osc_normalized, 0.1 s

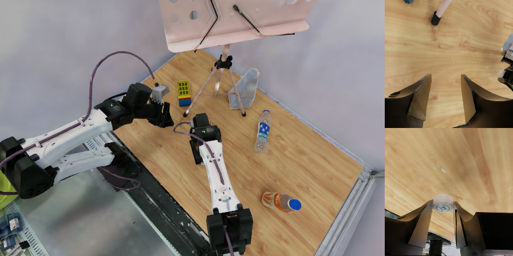R 255 30 48, -5 1 -100, 87 -49 -5, 29. L 268 256 109, 63 -25 -73, 13 -89 43, 46. Camera 151 -2 750, 24 23 -94, 69 -73 0

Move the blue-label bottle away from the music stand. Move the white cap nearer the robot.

[-0.005, 0.008, -0.036, 0.005, -0.004, 0.006, 1.00, -0.006, 0.006, -0.002, -0.016, 0.019, 0.021, -0.09]
